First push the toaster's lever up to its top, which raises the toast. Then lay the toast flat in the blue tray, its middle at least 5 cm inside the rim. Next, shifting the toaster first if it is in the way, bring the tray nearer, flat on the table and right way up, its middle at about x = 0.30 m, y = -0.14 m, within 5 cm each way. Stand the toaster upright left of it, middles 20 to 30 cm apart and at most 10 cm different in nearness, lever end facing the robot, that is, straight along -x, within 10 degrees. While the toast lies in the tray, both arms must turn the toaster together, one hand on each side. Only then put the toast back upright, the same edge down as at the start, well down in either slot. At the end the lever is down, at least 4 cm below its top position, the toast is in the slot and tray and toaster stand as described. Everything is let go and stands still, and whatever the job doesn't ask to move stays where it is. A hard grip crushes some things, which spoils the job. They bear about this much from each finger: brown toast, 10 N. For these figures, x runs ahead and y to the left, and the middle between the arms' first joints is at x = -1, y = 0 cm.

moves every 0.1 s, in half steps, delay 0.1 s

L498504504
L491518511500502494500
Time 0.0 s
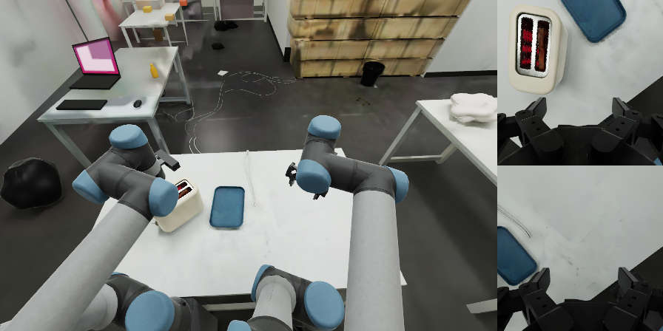C549 R552658358500600502578501438085 L430660353502600501577499436085

L478538523501502488500
L462564536501504482500
L443590546504506476500
L420612551508508470500
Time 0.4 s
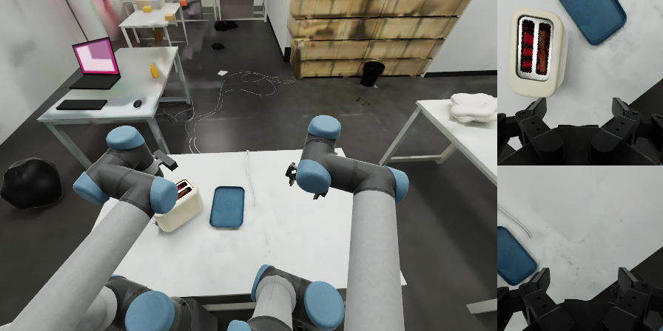C549 R552658358500600502578501438085 L428663356506600501577497436085

L398628551514510467500
L377638544522512465500
L360642531528512466500
L351638512534512468500
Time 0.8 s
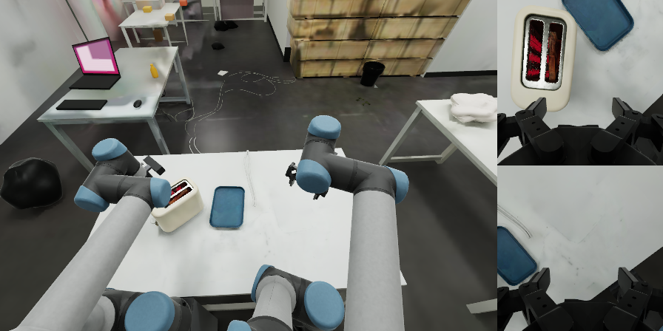C549 R552658358500600502578501438085 L417677362519598506573490432085

L348630494538510474500
L357618479540510479500
L372600467539508485500
L394582463533506490500
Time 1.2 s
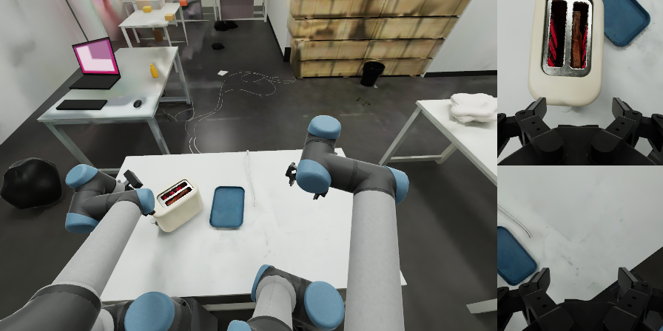C549 R552658358500600502578501438085 L397694363532592522568493427085

L422560467526504494500
L452540475516502497500
L473526482508502499500
L487516489
